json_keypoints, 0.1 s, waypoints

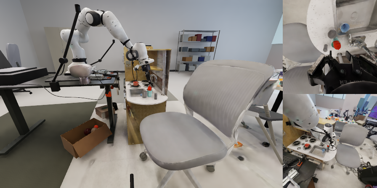R 676 -274 203, 25 -3 -97, 13 99 1, 57. Camera 503 -1257 468, 9 93 -35, 100 -10 0
{"arm": {"points": [645.6, -271.3, 318.8, 670.6, -312.8, 202.4, 680.4, -236.1, 202.9]}}

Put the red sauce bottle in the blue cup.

{"arm": {"points": [652.0, -274.3, 279.9, 677.9, -316.5, 164.0, 688.4, -240.2, 164.2]}}
